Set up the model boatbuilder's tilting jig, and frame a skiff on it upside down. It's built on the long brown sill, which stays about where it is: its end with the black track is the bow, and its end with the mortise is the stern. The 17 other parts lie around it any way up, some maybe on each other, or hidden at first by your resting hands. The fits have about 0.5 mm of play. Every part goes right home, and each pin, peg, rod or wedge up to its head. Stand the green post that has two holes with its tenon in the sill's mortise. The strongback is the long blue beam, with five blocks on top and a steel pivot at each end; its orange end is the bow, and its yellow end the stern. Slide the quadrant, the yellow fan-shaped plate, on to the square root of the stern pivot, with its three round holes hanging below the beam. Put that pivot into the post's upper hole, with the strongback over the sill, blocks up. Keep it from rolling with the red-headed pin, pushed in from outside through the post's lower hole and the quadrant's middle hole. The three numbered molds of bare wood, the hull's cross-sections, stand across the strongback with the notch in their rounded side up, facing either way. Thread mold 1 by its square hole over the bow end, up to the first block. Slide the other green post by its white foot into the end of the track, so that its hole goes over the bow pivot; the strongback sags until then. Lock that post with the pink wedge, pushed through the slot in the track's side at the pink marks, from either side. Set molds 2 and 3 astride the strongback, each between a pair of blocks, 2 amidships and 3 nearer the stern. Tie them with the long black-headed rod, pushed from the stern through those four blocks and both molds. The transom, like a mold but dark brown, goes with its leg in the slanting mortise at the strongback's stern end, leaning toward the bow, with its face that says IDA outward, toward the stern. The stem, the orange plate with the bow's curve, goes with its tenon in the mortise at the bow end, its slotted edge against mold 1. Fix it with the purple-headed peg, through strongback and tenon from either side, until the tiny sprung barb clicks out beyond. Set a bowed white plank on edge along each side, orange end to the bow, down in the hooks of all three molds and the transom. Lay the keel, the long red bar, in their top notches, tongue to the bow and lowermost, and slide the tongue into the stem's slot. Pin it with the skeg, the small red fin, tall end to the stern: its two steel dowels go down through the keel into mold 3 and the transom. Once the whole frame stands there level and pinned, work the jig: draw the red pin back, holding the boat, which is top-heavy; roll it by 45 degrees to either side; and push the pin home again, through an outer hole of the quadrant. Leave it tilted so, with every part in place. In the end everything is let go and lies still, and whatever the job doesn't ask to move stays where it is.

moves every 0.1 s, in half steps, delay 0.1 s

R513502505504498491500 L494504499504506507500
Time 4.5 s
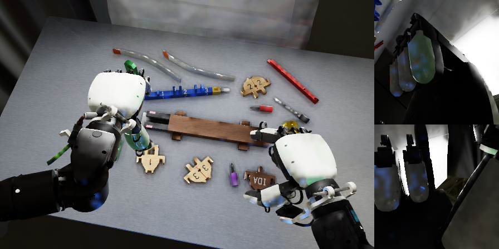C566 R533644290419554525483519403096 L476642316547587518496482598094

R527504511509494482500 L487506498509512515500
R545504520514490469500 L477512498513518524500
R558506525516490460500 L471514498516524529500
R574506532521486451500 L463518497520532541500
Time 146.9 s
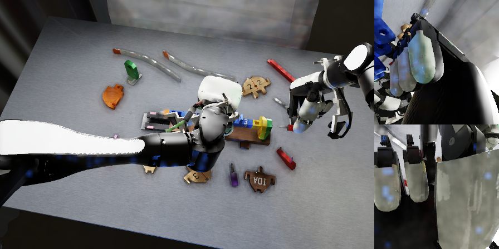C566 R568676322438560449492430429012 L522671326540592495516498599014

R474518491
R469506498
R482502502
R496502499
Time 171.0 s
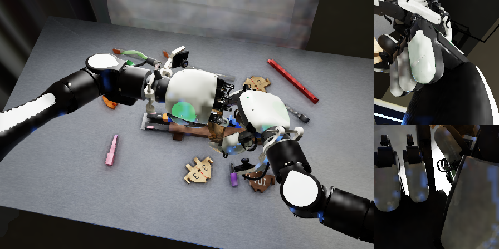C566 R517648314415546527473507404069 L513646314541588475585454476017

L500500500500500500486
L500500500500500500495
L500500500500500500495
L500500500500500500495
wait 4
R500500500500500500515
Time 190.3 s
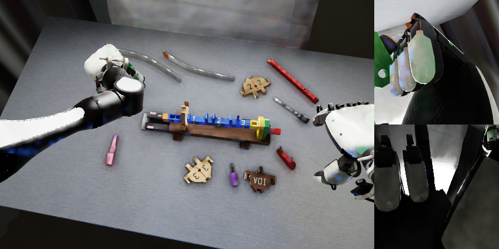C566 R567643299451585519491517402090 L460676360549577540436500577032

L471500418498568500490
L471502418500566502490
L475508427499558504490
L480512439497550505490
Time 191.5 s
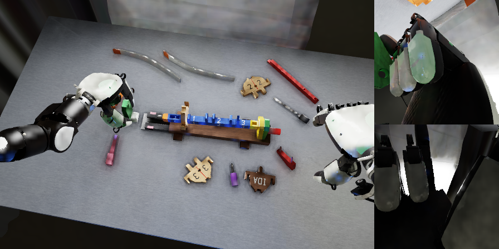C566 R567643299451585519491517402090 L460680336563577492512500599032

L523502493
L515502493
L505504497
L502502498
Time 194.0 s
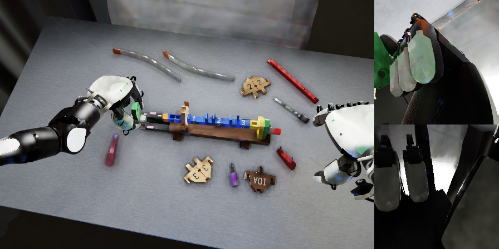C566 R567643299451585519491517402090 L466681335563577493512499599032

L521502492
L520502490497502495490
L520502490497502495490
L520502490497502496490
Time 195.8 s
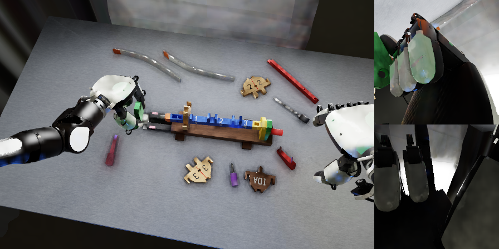C566 R567643299451585519491517402090 L467681335564577493512499599032

L503504495
L501502496
L501502496
L501502496
L501502496
L499502496
L500502498
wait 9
L488500502
L478500504
L478500504
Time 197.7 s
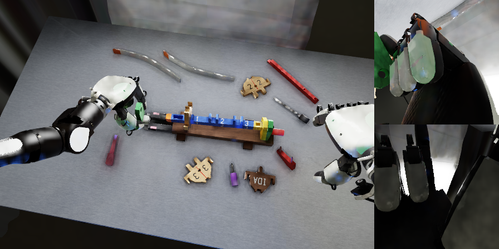C566 R567643299451585519491517402090 L469681333567574490514501599032

L472498514505498505490
L468496515505496507490
L467496517505496507490
L469496516505496507490
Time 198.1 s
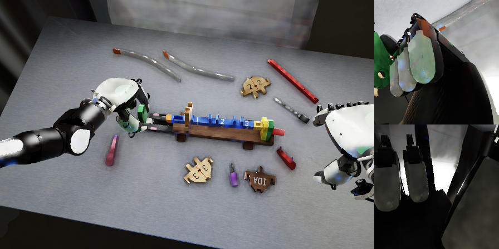C566 R567643299451585519491517402090 L470681333567574490514501599032

L467496517505496507490
L469496516505498507490
L472498514504498507490
L476498511503498505490
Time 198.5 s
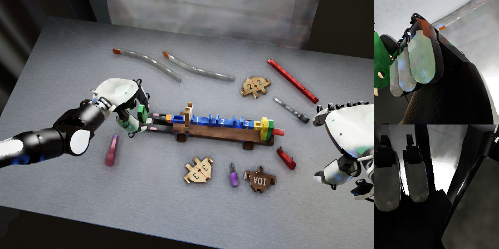C566 R567643299451585519491517402090 L469681333566574490514501599032

L485498509
L493498507
L497498505
hold
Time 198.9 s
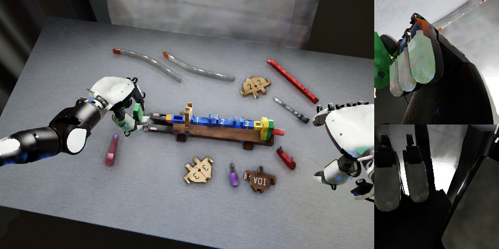C566 R567643299451585519491517402090 L467681334565575491513500599032

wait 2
L496500499
L493500497499498496490
L493500497
L496498499
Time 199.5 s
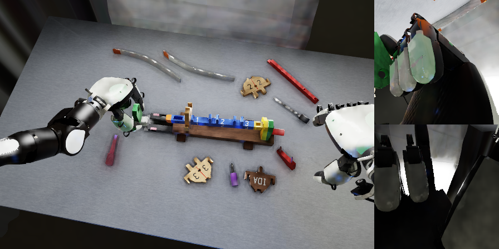C566 R567643299451585519491517402090 L466681334567574491513500599032

hold
hold
hold
hold
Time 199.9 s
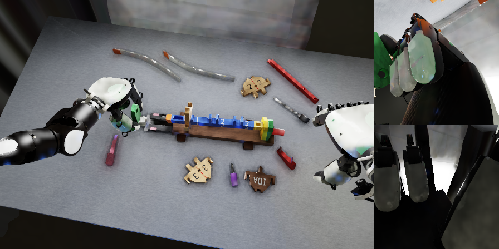C566 R567643299451585519491517402090 L465681334566575491513501599032

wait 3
L510500498
L518502496500502500490
L518502496
L514500497
L511502496
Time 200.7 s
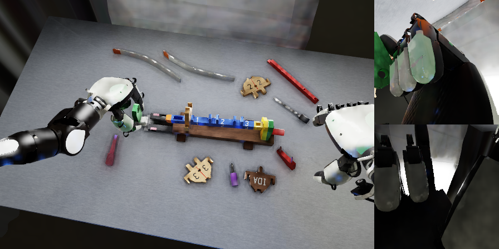C566 R567643299451585519491517402090 L466681334565575491513500599032

L511502496
L513502495
L516502497
L522500496
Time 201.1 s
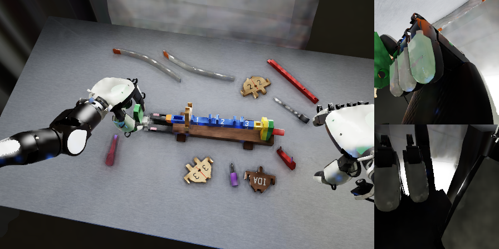C566 R567643299451585519491517402090 L468681334565575492513500599032

L527500494
L524500495
L520500496
L517502494
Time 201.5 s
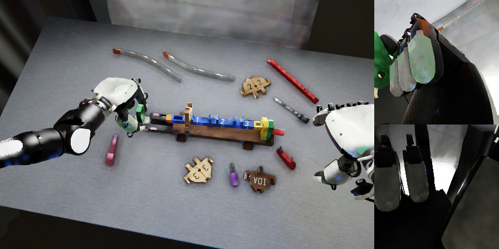C566 R567643299451585519491517402090 L469681333564576491513500599032

L515502495
L515502495
L515502495
L514502497
L504502499
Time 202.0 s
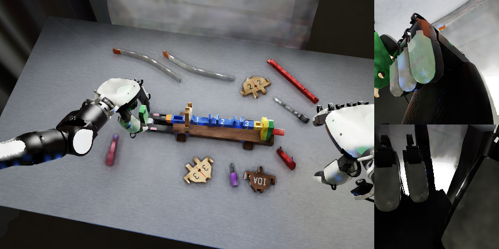C566 R567643299451585519491517402090 L472681333566574491514500599032

L494500501
L494500501
L494500501
L496500501
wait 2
L496500503
L493498505
L495498503
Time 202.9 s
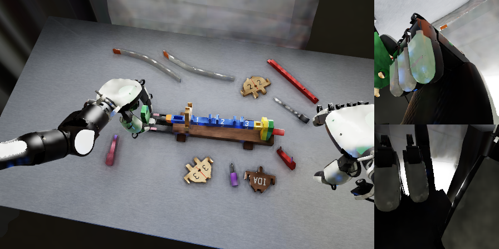C566 R567643299451585519491517402090 L472681333567574490514501599032

L496500503
hold
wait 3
L498500502502500500516
L498500502502500500516
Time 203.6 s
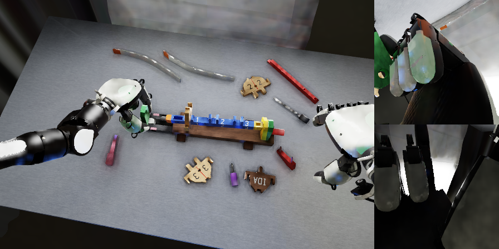C566 R567643299451585519491517402090 L471681333566574490514501599032

L498500500502498502512
L500500500500498500508
L504498497500500498506
L502498500500500500505
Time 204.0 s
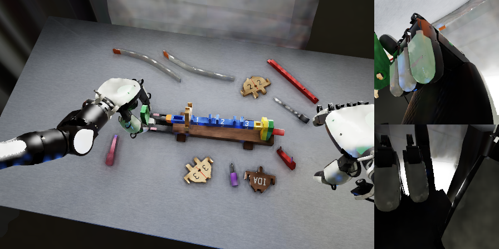C566 R567643299451585519491517402090 L471681333566575491513500599038

hold
hold
hold
hold
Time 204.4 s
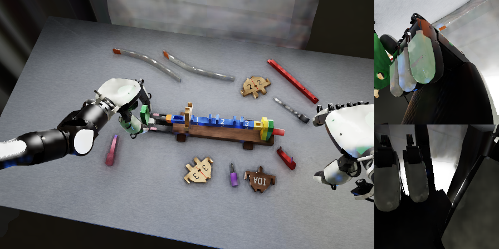C566 R567643299451585519491517402090 L471681333566575491513500599038

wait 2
R487504509500500500496 L488486502
R473508520 L478474502
R451516530499498504489 L457478511503500504494
R435520540497496505491 L444486517505498507494
R418526551494496501479 L452504516503496505480
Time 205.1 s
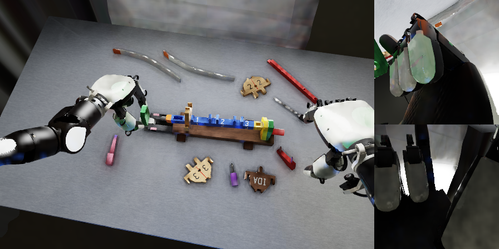C566 R560646303452586518491516402083 L466677334565575492513499599038

R404530558493498504483 L467516511500492498482
R388534563491500504474 L481516506501492494478
R384536564490500500481 L490512502500492492486
R386536562489500498476 L503516504502494489486
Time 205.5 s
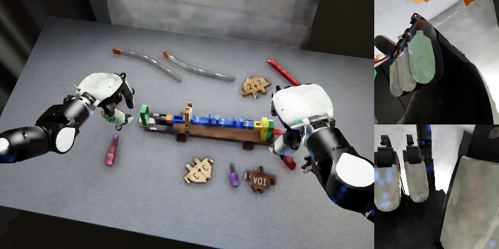C566 R543652315453587514490510401054 L461679336569572496507498600009

R393536556489502496484 L509520506501494485493
R407540547489504494491 L521518502500498492500
R420542538489504494500 L528514496
R444546526491504496500 L524506495
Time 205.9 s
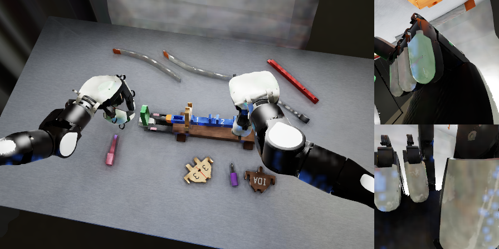C566 R526660324457590508488503401039 L463681337572569499504497600000

R464550515495502497500 L513502495
R483546506 L504502497
R492538502
R496520501
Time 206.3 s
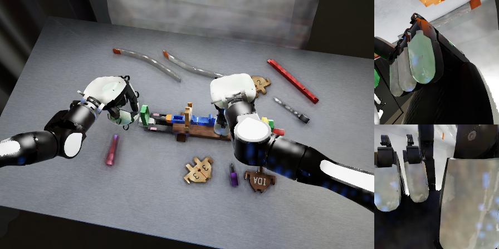C566 R521668326458590506488501401039 L465681337573568498505497600000

R500508502
hold
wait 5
R496510501
R494516501498502498500
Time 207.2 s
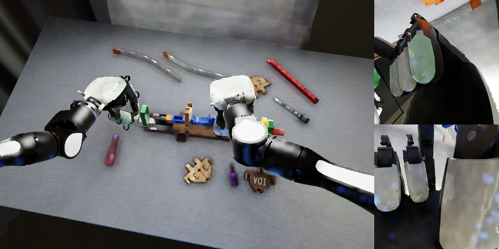C566 R520669327458590507487501401039 L465681337573568498505497600000

R496516501
R496514501
R498516498
R498516498
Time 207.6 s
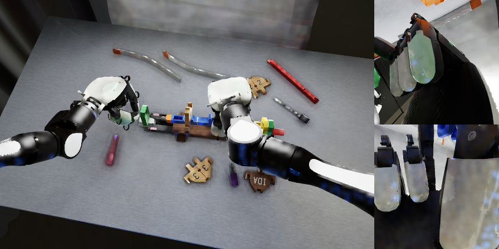C566 R520672327458591506487500401039 L465681337573568498505497600000

R498512498
R498510500
R498508500
R500508500
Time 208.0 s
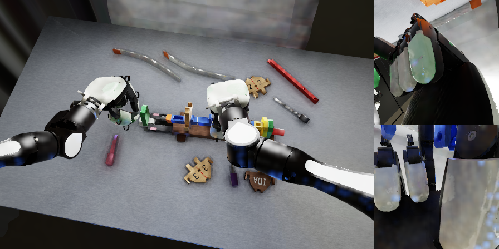C566 R519674327459591506487500401039 L465681337573568498505497600000

R500504500500500500463
R500502500500500500463
R500500500500500500479
R500500500500500500489
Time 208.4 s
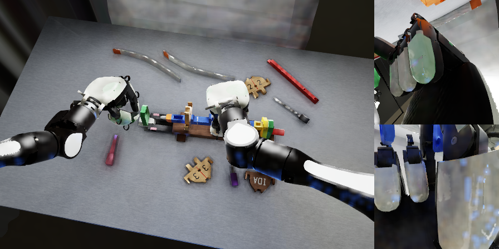C566 R519675327459591506486500401015 L465681337573568498505497600000

R500500500500500500489
R500500500500500500489
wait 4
R500496500501500504490 L506500499
R500490500502500508490 L510500498
R500488500500500510490 L514498497
R500488498500498510490 L516498497
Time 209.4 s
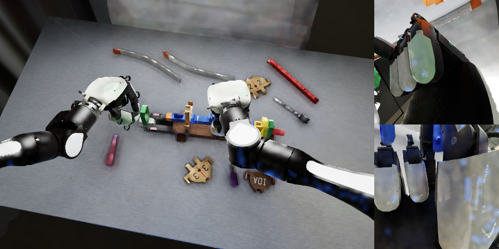C566 R519674327455589506487500401015 L466681337573568498505497600000

R502488498500500510490 L516498497
R502486498500500510490 L518500496
R500490498502500508490 L520500496
R500494500 L522500496
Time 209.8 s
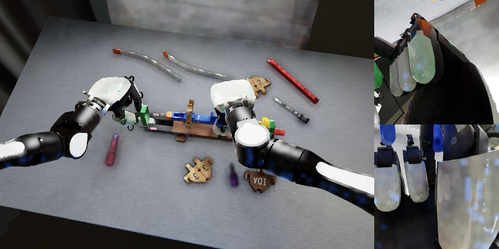C566 R520672327450587507487500401015 L469681336573569499505497600000

L520500496
L520500496
L520500496
L520498498
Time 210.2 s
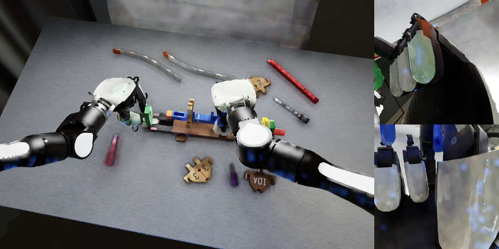C566 R520672326450586507487500401015 L472681336573569499505497600000

L522498496
L520500496
L514500497
L508500498
